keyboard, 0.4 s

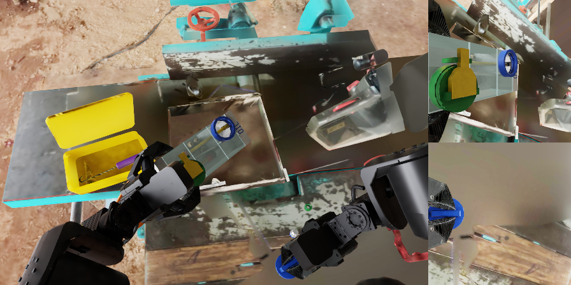R 159 724 100, -36 91 -21, -49 0 87, 11. L -59 621 285, 40 60 69, 57 43 -70, 86. Camera 757, 0 88 48, 100 0 0

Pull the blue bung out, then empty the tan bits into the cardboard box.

R> f1 s1 x11 L> a38 r6 w28 i13 e3 j24 x41
